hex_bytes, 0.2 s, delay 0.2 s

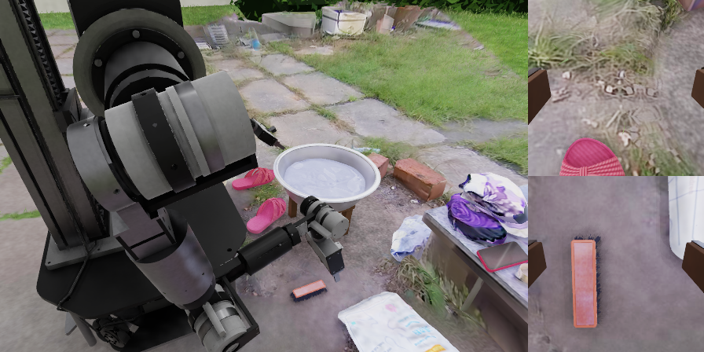R 205 794 650, 30 95 11, 38 -1 -93, 74. L 72 736 1357, 69 66 30, 39 1 -92, 74. Base. Camera 950, 0 56 83, 100 0 0

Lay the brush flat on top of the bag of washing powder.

6C974699880A7CB7F50008008008008008008000008038007FC
